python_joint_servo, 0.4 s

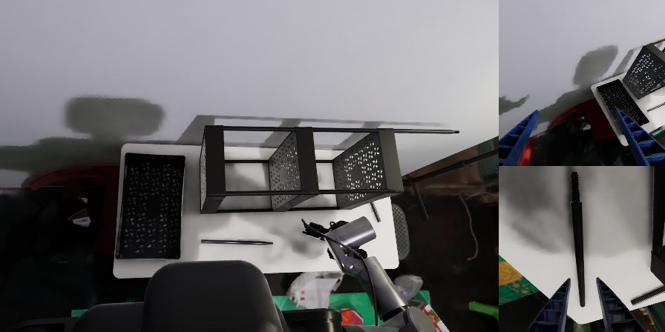R joints 7 -63 18 -98 144 -68 43, 203 -510 50, 1 -29 -96, 94 -33 11, 34. L joints 44 58 90 -121 -56 -80 -66, 243 420 545, 77 -30 -56, -37 -93 -2, 101. Camera 147 1 1196, 26 -18 -95, -3 -98 18
right.servo_j([0.121, -1.104, 0.311, -1.714, 2.507, -1.188, 0.748])
right.gripper.move(0.034)
left.servo_j([0.769, 1.005, 1.575, -2.118, -0.980, -1.401, -1.153])
left.gripper.move(0.101)

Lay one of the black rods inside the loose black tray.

right.servo_j([0.086, -1.040, 0.348, -1.605, 2.549, -1.131, 0.716])
right.gripper.move(0.024)
